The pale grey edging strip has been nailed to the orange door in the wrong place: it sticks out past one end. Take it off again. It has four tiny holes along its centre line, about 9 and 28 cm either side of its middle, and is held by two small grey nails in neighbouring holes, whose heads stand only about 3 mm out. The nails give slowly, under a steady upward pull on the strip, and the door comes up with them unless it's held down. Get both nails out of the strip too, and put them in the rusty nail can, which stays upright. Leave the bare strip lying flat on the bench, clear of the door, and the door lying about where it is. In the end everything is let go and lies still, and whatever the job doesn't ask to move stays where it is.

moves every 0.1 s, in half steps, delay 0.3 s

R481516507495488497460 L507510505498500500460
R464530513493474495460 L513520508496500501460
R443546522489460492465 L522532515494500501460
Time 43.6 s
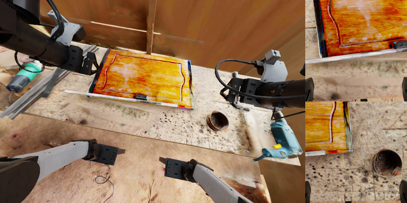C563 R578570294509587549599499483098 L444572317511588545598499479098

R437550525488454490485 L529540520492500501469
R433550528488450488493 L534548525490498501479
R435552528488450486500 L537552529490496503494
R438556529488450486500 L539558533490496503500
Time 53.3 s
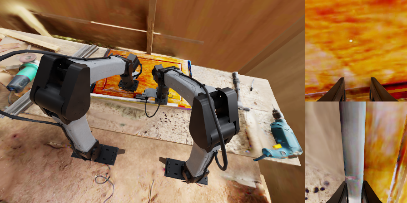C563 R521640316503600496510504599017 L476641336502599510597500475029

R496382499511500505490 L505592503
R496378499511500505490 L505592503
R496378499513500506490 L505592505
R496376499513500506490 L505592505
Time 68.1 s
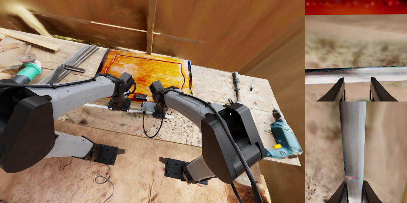C563 R517647299495600501509499600017 L467641302496600498599504491029

R518536485493500491490 L487534494495498507500
R520538483492500489490 L484538490493500509500
R520540483492500489490 L482542488493500509500
R521540481492500489490 L480544487491498509500
R523542480490500489490 L480546485489500510500
R521540481490500489490 L480540485489500510500
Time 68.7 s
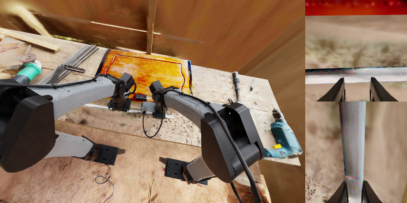C563 R517647299496600501509499600017 L467641302495600499599505491029

R518530481493500493490 L488518500
R518530481493500493490 L486520498497498507500
R519532481491500493490 L485522496497500507500
R519532479491500493490 L483524494495498507500
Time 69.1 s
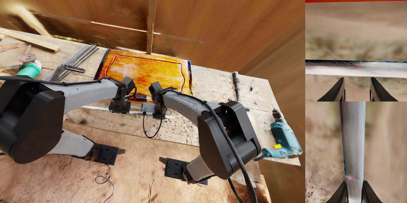C563 R518649299498600500509500600017 L465646300492600495599507490029

R519532479491500491490 L481526493495498509500
R517532479491500491490 L481526493495498509500
R519532479491500491490 L481526493495498509500
R519532479491500491490 L481526493495498509500
R519532479491500491490 L481526493495498509500
R519532479491500491490 L481526493495498509500
R519532479491500491490 L481526493495498509500
R519532479491500491490 L481526493495498509500
R519532479491500491490 L481526493495498509500
R518538473488500490490 L491510495501500496500
R517544467484500486490 L500496500506500485500
R517544467484500486490 L500496500506500485500
R516538471486500488490 L504484501504500487500
R515536476488500488490 L508474503501502492500
R515534476490500489490 L507470503501502494500
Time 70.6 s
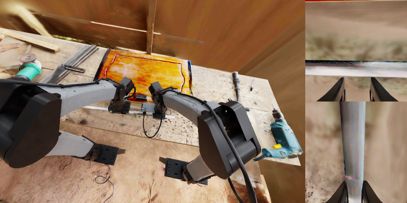C563 R518649299498600500509501600017 L465646300495600497599505491029

R513532478490500489490 L510468503
R513530480493500491490 L515466506
R512528482493500491490 L517466506
R512528482493500491490 L517466506
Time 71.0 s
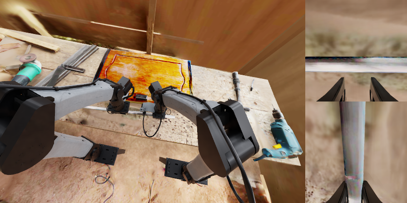C563 R518649299499600499509501600017 L465645300497600497600503491029

R510526484495500491490 L518468501
R510524484495500491490 L517468504
R510524484495500491490 L515474504
R510524484495500491490 L511478505
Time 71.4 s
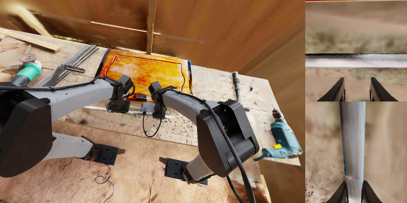C563 R518649299499600499509501600017 L466642300497600498600503491029

R510524484495500491490 L508482503
R510524484495500491490 L509482505501500494500
R510524484495500491490 L511482505503500493500
R510524484495500491490 L511482505503500493500
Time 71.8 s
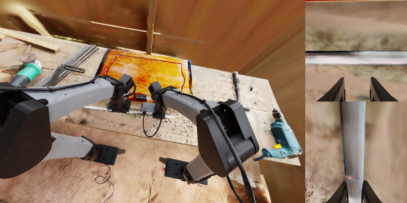C563 R518649299499600499509501600017 L467641300497600497600503491029

R510524484495500491490 L509482507503500493500
R510524484495500491490 L509484505
R510524484495500491490 L509486505
R510524484495500491490 L509486505
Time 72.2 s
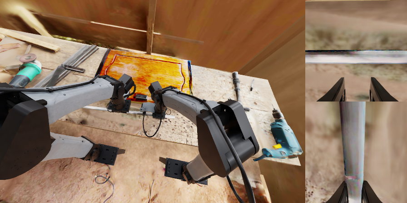C563 R518649299499600499509501600017 L467640300497600498600503491029

R510524484495500491490 L509486505
R510524484495500491490 L509486505
R510524484495500493490 L509486505
R510524484495500493490 L507486505
R510524484495500491490 L505490505
R510524484495500491490 L503494504
R510524484495500493490
R510524484495500493490
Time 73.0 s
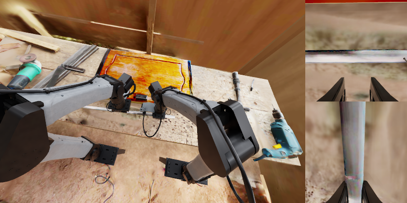C563 R518649299499600499509501600017 L468639300498600499600501491029

R510524484495500493490
R510524484495500493490
R510524484495500493490
R510524484495500493490
R510524484495500493490
R510524484495500493490
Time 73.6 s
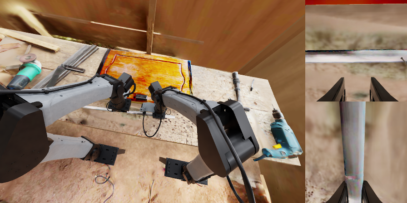C563 R518649299499600499509501600017 L468639300499600499600501491029

R507516491497500492519 L504500499
R505510495499500494519 L506500501
R506490497499506494516 L510500503
R507474509505514495500 L512502500
R506464511505530495500 L514504500
R510454511505544495500 L514506498
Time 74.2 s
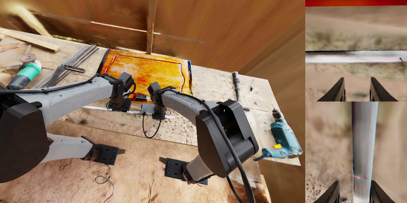C563 R518649297500600496508504600034 L468638301499600499600501491029

R513450508505554495500 L514508498
R519446505505558495500 L514510498496496503500
R525444504507560495500 L516510500496496503500
R529444506508562497500 L518510499
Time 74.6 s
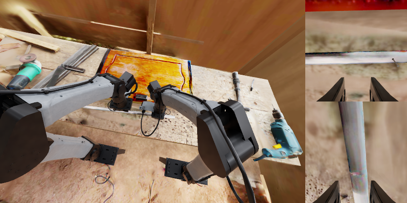C563 R517647297500600496521504598035 L470637301500600500599500490029

R537452507508564497500 L518510499
R544460508508564497500 L518510499
R543468506507564495500 L518510499
R545474504507562495500 L518510499
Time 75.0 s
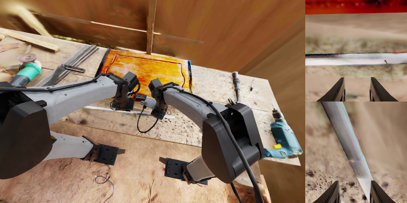C563 R519642297500600495546504589035 L473637302500600500600500490029

R546482497507562495500 L516510500
R548486495505562495500 L516510498
R536486499507546495500 L510510499
R527492504508538497500 L510510497
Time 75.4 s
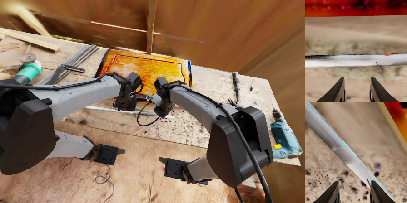C563 R525640297500600495573503569035 L476637302500600500600500490029

R521496505510532497500 L508510499
R521498507510530497500 L508512497
R518494510510522497500 L510512497
R514488512512514496500 L510512497
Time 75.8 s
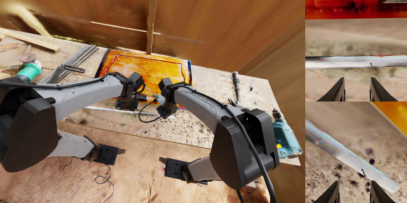C563 R528641296500600494584503554035 L478637302500600500600500491029

R512486512512510496500 L512510498
R512486510510508497500 L510510499
R512486510510506497500 L508510499
R511486508510504497500 L508512497
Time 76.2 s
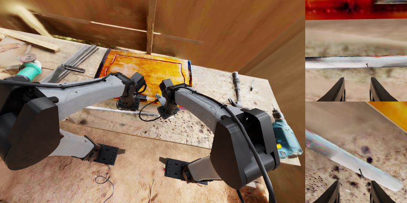C563 R529642296500600494589503546035 L480637303500600500600500490029

R511486508510504497500 L508512497
R511486508510504497500 L506512497
R511486508510504497500 L504510497
R511486508510502499500 L501510496
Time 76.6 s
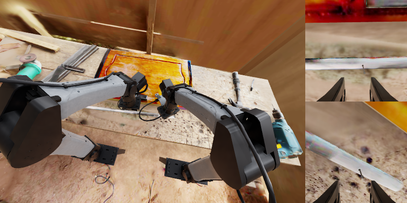C563 R529642296500600494589503545035 L481637303500600500600500491029

R511486508510502499500 L501512496
R511486508508502497500 L501512496
R509488509508502497500 L499512496
R509490509508502497500 L499512496
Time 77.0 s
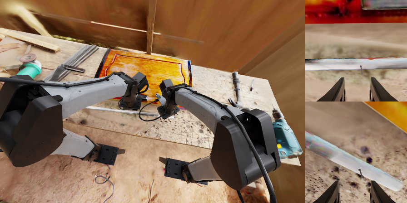C563 R529642296500600495589503545035 L481637303500600500600500491029

R509490509508502497500 L499512496
R509490509508502497500 L499512496
R509490509508502497500 L499512496
R511490508506502497500 L499510496
R509490507506502497500 L500506498
R509492505
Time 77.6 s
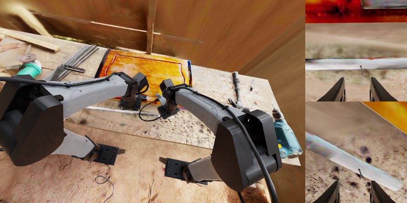C563 R529642296500600496589502545035 L481638303500600499600500491029

R507492505
R507492505
R507492505
R507492505
R507492505
R505492503
R505496503
hold
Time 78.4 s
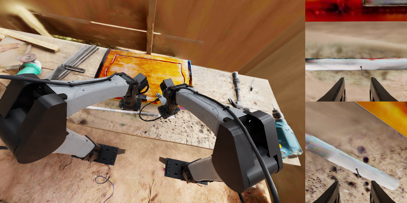C563 R530641296500600497590501545035 L481639302499600498600501491029

hold
hold
hold
R500510502500500500493 L504512497
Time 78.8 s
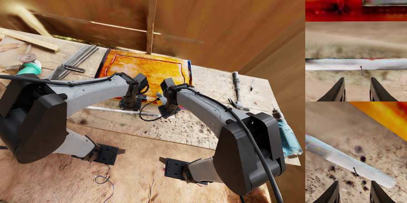C563 R530640297501600498590500544035 L481639303499600498600501491029

R499518504500500500493 L505520495
R499522504500500500495 L505526493
R497524507 L501526492
R499524504 L501520494
R498528502 L499520496
R500530498 L499520496
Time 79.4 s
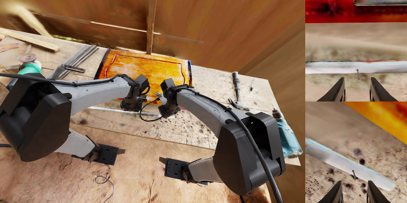C563 R530641298500600500590500544028 L483641302499600499600501491029

R499532496494500499500 L497524494
R499528496 L497520496
R500524498 L497514496
R500520498 L495508497
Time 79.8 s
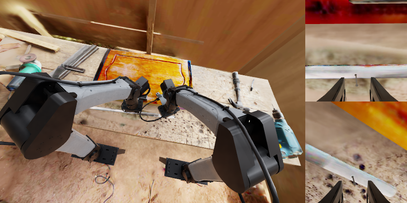C563 R530643298500600501590500544028 L483644302500600499600500491029

R499518496 L495506495
R501516496 L495506495
R501516494494500499500 L493504495
R501516494494500499500 L493504495
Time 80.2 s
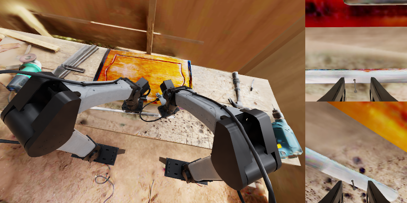C563 R530644299500600501590500544028 L483645302500600499600500491029

R499516494494500499500 L493504493
R501516494494500499500 L493504493
R501516494494500499500 L493504493
R499516494494500499500 L493504493
R499516494494500499500 L493504493
R499516494494500499500 L495504495
R499516494494500499500
R499516494494500499500
R499514494
